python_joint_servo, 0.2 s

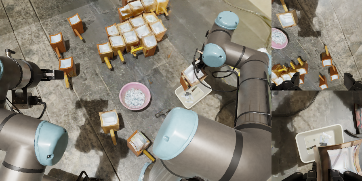R joints 65 -80 98 -108 -90 -49, 550 -331 214, 0 0 -100, -42 91 0, 21. L joints 73 -126 111 -104 -81 -15, 379 284 443, 50 0 -87, -1 100 0, 88. Camera 29 4 1024, 45 -3 -89, -2 -100 2
right.servo_j([1.133, -1.401, 1.707, -1.878, -1.571, -0.863])
right.gripper.move(0.021)
left.servo_j([1.271, -2.199, 1.935, -1.809, -1.418, -0.266])
left.gripper.move(0.088)

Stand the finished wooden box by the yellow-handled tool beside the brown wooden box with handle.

right.servo_j([1.174, -1.661, 2.013, -1.929, -1.572, -0.824])
right.gripper.move(0.000)
